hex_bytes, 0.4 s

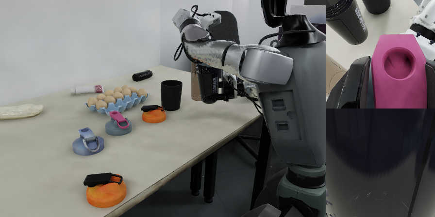R 169 337 1005, -98 12 18, 14 -27 95, 69. L 182 169 973, 70 59 41, 38 19 -91, 34. Camera 411, 0 37 93, 100 0 0

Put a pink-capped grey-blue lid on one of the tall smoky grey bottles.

7FE7FD800801800800AB67A87F083C86197F7D2FFF
